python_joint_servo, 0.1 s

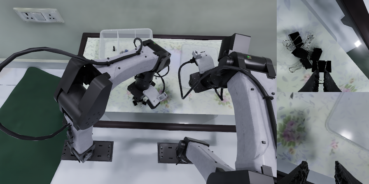R joints -13 71 61 -63 -10 -31, 256 -225 162, 32 11 -94, 34 -94 0, 34. L joints -42 114 87 -80 1 89, 219 -3 75, -24 19 -95, -71 63 31, 9. Camera 6 -13 662, 38 1 -93, 3 -100 0
right.servo_j([-0.219, 1.234, 1.067, -1.104, -0.180, -0.545])
right.gripper.move(0.034)
left.servo_j([-0.741, 1.997, 1.519, -1.400, 0.020, 1.548])
left.gripper.move(0.009)

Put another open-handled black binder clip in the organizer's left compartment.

left.servo_j([-0.733, 1.994, 1.520, -1.397, 0.020, 1.546])
left.gripper.move(0.003)
